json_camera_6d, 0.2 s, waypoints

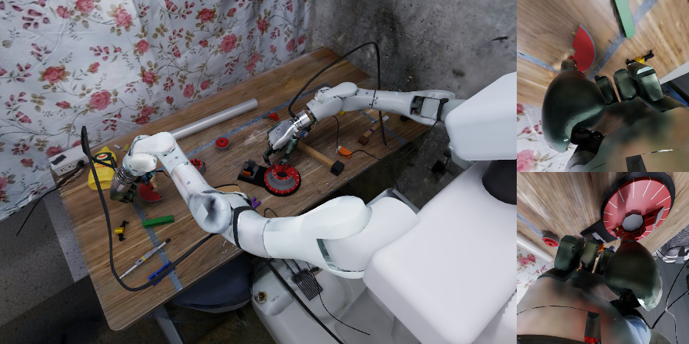R 64 -31 1161, -12 91 41, 99 6 15, 27, tips 42 -138 243, 42 -175 243, 37 -138 147, 59 -137 142, 72 -143 123. L -417 61 1102, 26 38 89, -88 47 5, 54, tips -38 140 233, -36 206 231, -9 153 138, 12 156 132, 27 165 118. Camera 1002, 0 -59 -81
{"right": {"position": [0.064, -0.031, 1.161], "rotation": [-0.106, -0.417, 0.903, 0.987, 0.062, 0.145], "gripper": 0.027, "thumb": [0.042, -0.138, 0.243], "index": [0.042, -0.175, 0.243], "middle": [0.037, -0.138, 0.147], "ring": [0.059, -0.137, 0.142], "little": [0.072, -0.143, 0.123]}, "left": {"position": [-0.417, 0.061, 1.102], "rotation": [0.399, 0.797, -0.454, -0.880, 0.471, 0.053], "gripper": 0.054, "thumb": [-0.038, 0.140, 0.233], "index": [-0.036, 0.206, 0.231], "middle": [-0.009, 0.153, 0.138], "ring": [0.012, 0.156, 0.132], "little": [0.027, 0.165, 0.118]}}

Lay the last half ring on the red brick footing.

{"right": {"position": [0.063, -0.031, 1.161], "rotation": [-0.105, -0.419, 0.902, 0.988, 0.061, 0.143], "gripper": 0.029, "thumb": [0.043, -0.139, 0.242], "index": [0.043, -0.175, 0.243], "middle": [0.037, -0.138, 0.147], "ring": [0.059, -0.137, 0.142], "little": [0.072, -0.143, 0.123]}, "left": {"position": [-0.410, 0.070, 1.126], "rotation": [0.398, 0.797, -0.455, -0.878, 0.475, 0.062], "gripper": 0.057, "thumb": [-0.038, 0.140, 0.233], "index": [-0.036, 0.206, 0.231], "middle": [-0.009, 0.153, 0.138], "ring": [0.012, 0.156, 0.132], "little": [0.027, 0.165, 0.118]}}
